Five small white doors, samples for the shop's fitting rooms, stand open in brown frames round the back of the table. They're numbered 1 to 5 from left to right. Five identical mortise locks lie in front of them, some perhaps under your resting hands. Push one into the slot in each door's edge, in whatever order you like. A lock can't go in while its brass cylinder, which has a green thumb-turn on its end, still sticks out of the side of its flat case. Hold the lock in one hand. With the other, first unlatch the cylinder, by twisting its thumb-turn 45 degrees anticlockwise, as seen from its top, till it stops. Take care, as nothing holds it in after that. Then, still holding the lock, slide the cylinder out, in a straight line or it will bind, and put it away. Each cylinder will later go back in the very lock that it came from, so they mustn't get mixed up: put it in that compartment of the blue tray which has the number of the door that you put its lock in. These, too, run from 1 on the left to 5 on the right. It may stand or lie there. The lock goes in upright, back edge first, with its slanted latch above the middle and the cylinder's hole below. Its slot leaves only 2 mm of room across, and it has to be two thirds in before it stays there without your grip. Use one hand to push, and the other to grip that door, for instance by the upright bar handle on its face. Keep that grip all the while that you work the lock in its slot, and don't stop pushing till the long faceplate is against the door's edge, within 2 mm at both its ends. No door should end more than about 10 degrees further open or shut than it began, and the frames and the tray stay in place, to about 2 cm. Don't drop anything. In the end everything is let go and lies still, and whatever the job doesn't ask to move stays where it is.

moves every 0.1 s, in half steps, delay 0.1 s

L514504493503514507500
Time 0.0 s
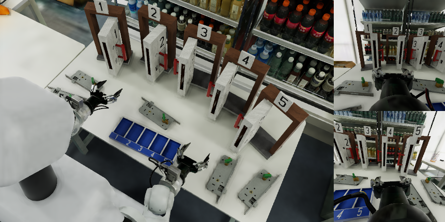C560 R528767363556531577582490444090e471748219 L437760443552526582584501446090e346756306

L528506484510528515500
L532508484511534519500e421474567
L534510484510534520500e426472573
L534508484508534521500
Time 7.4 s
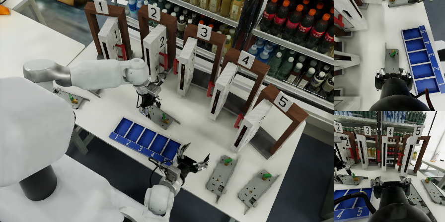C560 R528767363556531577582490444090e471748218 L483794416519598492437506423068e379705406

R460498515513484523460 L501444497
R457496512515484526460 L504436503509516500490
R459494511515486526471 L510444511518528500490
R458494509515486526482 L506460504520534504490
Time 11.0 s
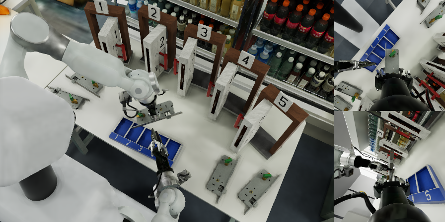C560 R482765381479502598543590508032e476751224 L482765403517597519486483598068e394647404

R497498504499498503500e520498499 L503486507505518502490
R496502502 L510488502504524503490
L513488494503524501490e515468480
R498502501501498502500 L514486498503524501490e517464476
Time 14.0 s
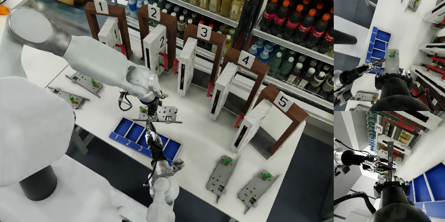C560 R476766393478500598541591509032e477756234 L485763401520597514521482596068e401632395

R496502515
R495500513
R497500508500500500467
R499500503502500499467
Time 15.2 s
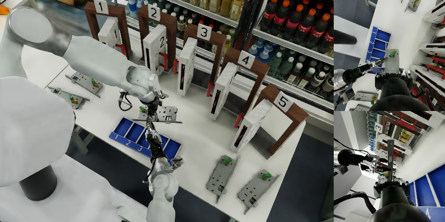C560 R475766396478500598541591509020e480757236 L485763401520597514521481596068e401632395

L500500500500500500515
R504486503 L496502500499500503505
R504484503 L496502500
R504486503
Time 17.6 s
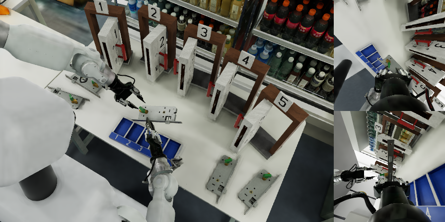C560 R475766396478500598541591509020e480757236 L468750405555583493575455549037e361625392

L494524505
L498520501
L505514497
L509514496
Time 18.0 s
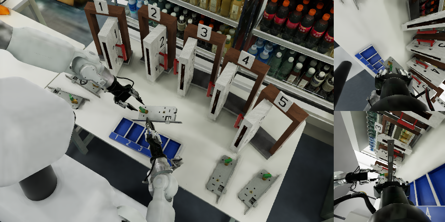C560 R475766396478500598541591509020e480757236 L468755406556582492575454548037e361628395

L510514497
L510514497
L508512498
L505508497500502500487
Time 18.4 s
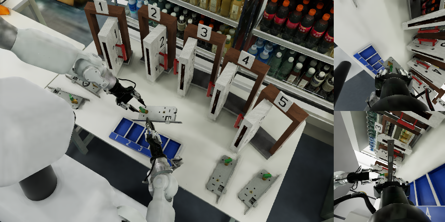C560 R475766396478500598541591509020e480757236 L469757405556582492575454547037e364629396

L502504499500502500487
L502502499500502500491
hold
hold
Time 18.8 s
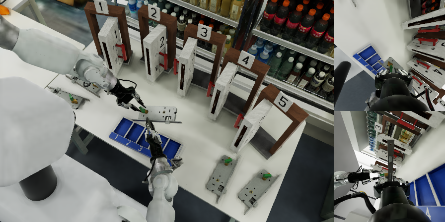C560 R475766396478500598541591509020e480757236 L470758406556582492575453547025e364630396

hold
hold
L501500497500500500475
L499500498500500500475
L500500500500500500485
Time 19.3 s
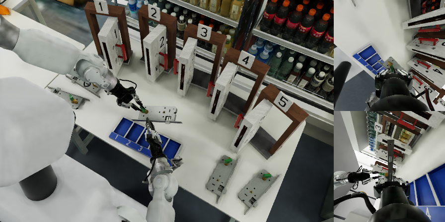C560 R475766396478501598541591509020e480757236 L470758405556583492575454547012e365630396

L501498502500500500492
L500498500500500500492
L500500500500500500492
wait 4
L501498502490486498492
L502498504483472497492
L502500504480468496492
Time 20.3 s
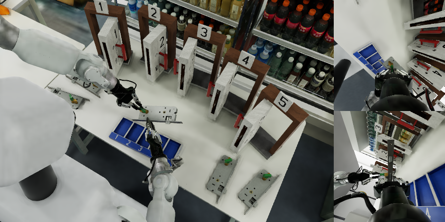C560 R475766396478500598541591509020e480757236 L470758405557582492572456554009e364630397

L502500504480468496492
L502500504480468494492
L500498504480468494492
L499498503480468494492
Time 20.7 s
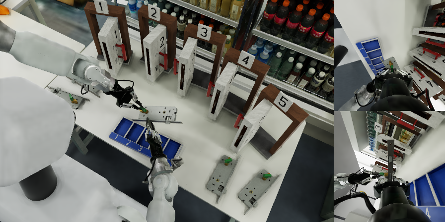C560 R475766396478501598541591509020e480757236 L469758405561579494556464575009e359634398

L499500503480468494492
L501500502481468493492
L501500502481468493492
L500498500484466494492e469528504
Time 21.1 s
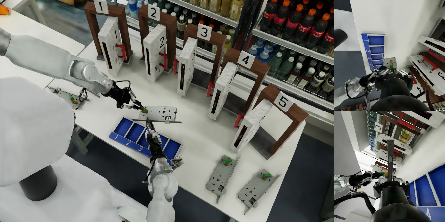C560 R475766396478500598541591509020e480757236 L469758405565576497535474590009e354638398

L500498500484464494492
L499492498491480495492
L496488497
L496484497
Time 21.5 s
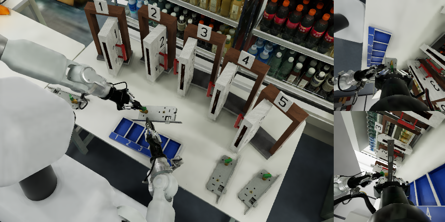C560 R475766396478500598541591509020e480757236 L468758405567574503517481597009e349642399

L497486499
L496486500
L495484498500502500492
L495482498
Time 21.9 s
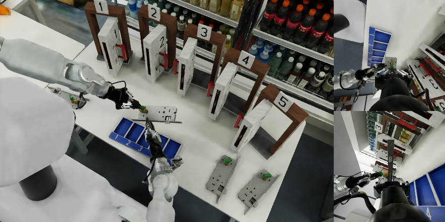C560 R475766396478500598541591509020e480757236 L468756404567574503517481597009e347641398

L496486500
L496488500
L495486498
L494484496502502499492
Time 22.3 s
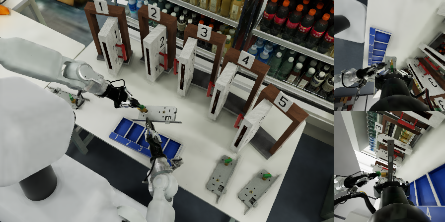C560 R475766396478500598541591509020e480757236 L467754404567575502518481597009e346640396

L495486498
L497494499
hold
hold
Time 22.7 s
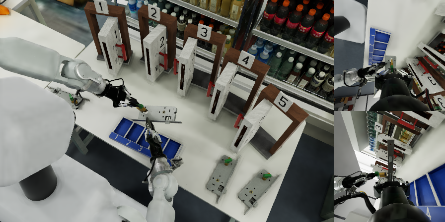C560 R475766396478500598541591509020e481757236 L466752404567574502519480596009e344638395

hold
R520500508498504486490 L500488487495494507492
R539498517494508469490 L500476473491488513492
R547478524495510462490 L513474463491488513492
R543468528496510464490 L517486461492486515492
R538464528497510466490 L521506456492486515492
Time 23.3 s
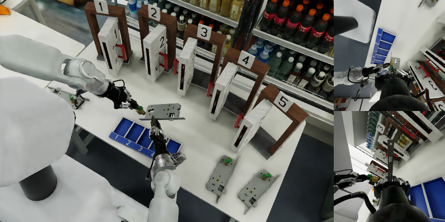C560 R482766399485510598559581501020e484757238 L466749399559581503510489599009e348635395

R534464528494510465490 L529514455494488514492
R531462527494510465490 L523540460493488517492
R529456528494512465490 L520554468493488517492
R532460525492512466490 L514564478493486517492
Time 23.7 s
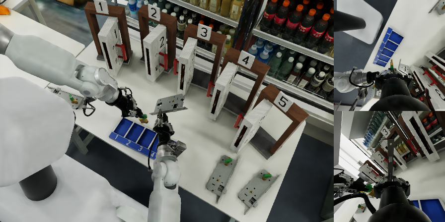C560 R490760404497518598577563491020e488758243 L470754391549587504501495600009e362632397

R531458523492510466490 L511564481493486517492
R536464518492512466490 L507570488493484519492
R534468515493512468490 L507570492495486518492
R518480509495506480490 L505544493496492511492
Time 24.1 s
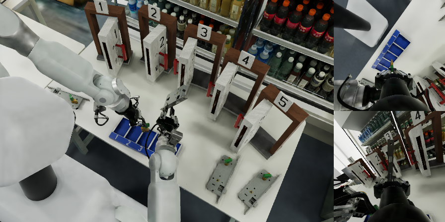C560 R498755408511524596589541479020e492759250 L471767387537593505490499599009e378635401

R520488508493506481490e535494521 L503536496498494505492
R531498505490510474490e541490525 L503538501498494505492
R522494505494506478490 L499530498
R513504505493506481490 L498526501
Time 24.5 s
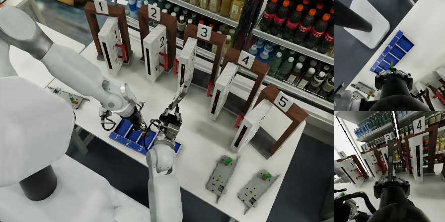C560 R503753409521528594593526472020e497758255 L471774386532595505486500599009e386639402

R520516504490508478490 L500528500
R518516505490508480490e531490523 L499530498499498503492
R514510506492506484490e535488521 L498522501
R514506506495504485490 L500516500
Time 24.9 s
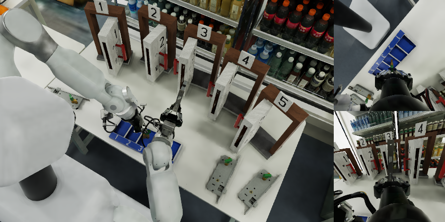C560 R506756409529531591593511466020e501757258 L471779386531595505485500599009e388642403

R512504507496506487490 L500516500
R514508506495506489490 L500516500e499518507
R512506507495504489490e529488519 L498514501e497520508
R513504505497504488490e537484518 L500512500
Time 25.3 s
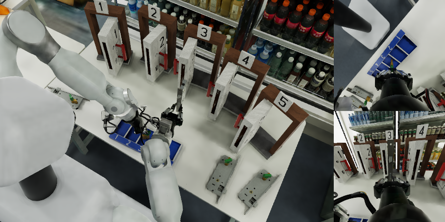C560 R508758411534532588593502463020e503757261 L471782386531595505485500599009e389644404

R511498504498502492490 L502506499
R504498503
R506498499
R506498499
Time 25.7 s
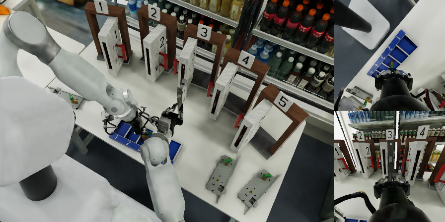C560 R509758411536532588593499462020e507755263 L471783386531595505485500599009e389646405

R506498499
R506498499
R504498500
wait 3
R497502504 L500500500500500500522
R492504506 L500500500500500500522
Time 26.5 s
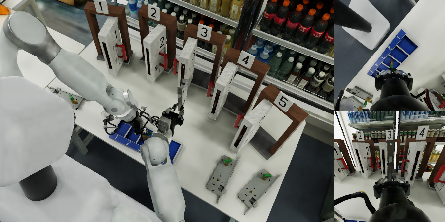C560 R509758411537532587592498462020e507755264 L471783386531595505484500599010e389646405

R488506508 L500500500500500500519
R486506509e513494514 L498500501500500500506
R489508510e519492515 L491472500
R489506510 L481444498
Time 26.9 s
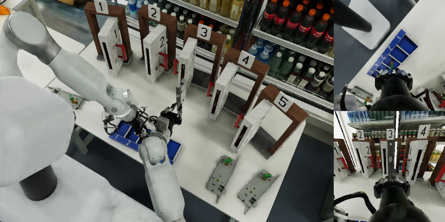C560 R507759413537532587592498462020e508755265 L471782386531595505484500599030e388645404

R492504506 L488450499
R492504506 L491450509504494494500
R493502508e512494512 L487440519506488488500
R492504506e517492512 L488432526509486487500
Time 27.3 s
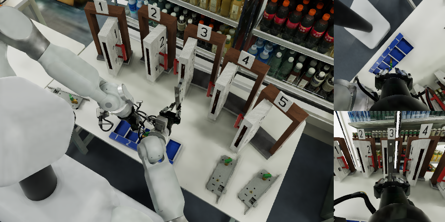C560 R506760414537532587592498462020e509754267 L468772387533594507481499598030e381640403

R494502505 L496444538509486487500
R492506506 L504450549508484485500e445498496
R492506506 L505452562510482484500e445504497
R494502505 L505472533506490490500
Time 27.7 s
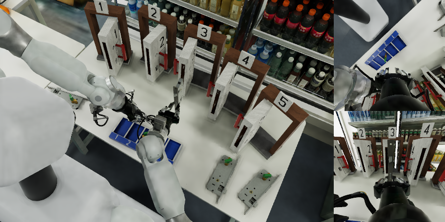C560 R505761415537532587592498462020e511753269 L468762396541590517470495595030e370637401

R496500506e514492511 L508476534506492490500
R495502507e515492513 L514470551509488487500
R497502508 L515464568510484484500
R497504504 L507478543506490490500
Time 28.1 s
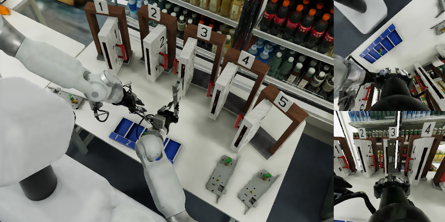C560 R504762416537531587592498462020e512753270 L471756405547584526461493592030e365637401

R498502505 L507480543506490490500
R495502509 L513474556509486487500
R496504511 L518472569510484484500
R497502508e512492512 L510484540505490491500e487518506
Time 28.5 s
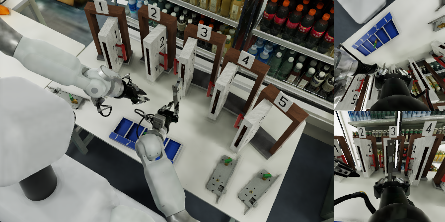C560 R504763417537532587592497462020e512753271 L474751416552578535453492588030e363638401

R497502508e512492512 L511486541505490491500e490520507
R500500509 L519478553508488485500
R500504509 L521474567510486484500
R496502506 L510486540505490491500
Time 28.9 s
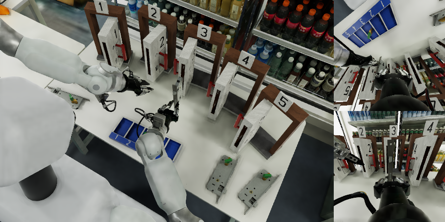C560 R505763418537532587592497462020e514752273 L478747426555571543445492583030e362642402

R496502506 L515490541506490488500
R495502509 L525486552508488485500
R497502512 L527486565510488484500
R495500509e508494512 L518492538506494490500e503524510
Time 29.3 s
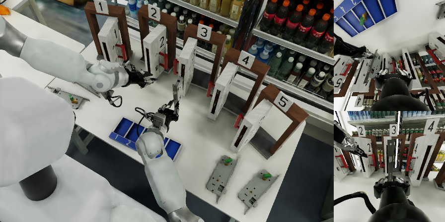C560 R505764419537532587592497461020e513752274 L482744436558563552438494578030e363645404

R497500508e508494512 L520506537504492489500e511534514
R499502507 L533510551506490484500
R500504509 L534516557507488483500
R496502506 L521512534504492489500
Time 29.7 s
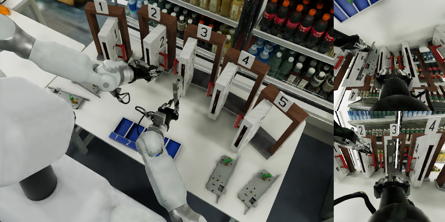C560 R505764421537532587592497461020e514751275 L488744446560554558432497573030e366650406

R496500506 L518518523
R496500506 L522516523501500497500
R495500507 L522518523
R495500507 L516516519502500499500
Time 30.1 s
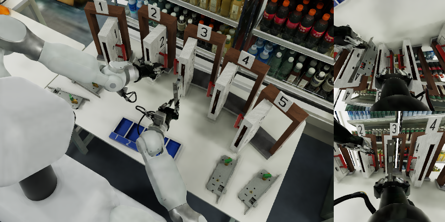C560 R505765421537532587592497461020e514751276 L493747452561551560430499572030e371654408

R496500506 L515510513
R495500504 L513510509502500499500
R495498504 L511508510
R495498504 L509510509
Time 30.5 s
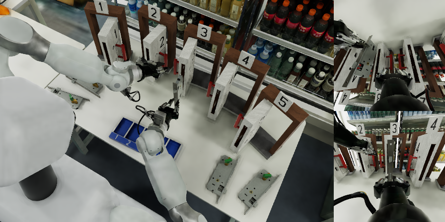C560 R505765422537532587592497461020e514751277 L495749455561550561430498571030e374657408

R495498504 L511508508499500498500
R495500504 L510508506e504516505
R497500504e507494505 L506504504
Re507494505
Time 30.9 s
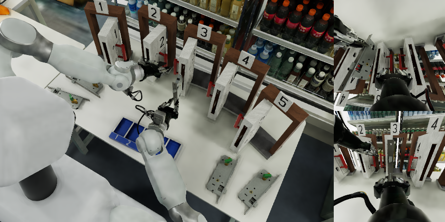C560 R504765423537532587592498462020e514751277 L497750456561550561430499571030e376658409

hold
hold
hold
R503500501502502499490 L513512514
R499500503504502498490 L527520525
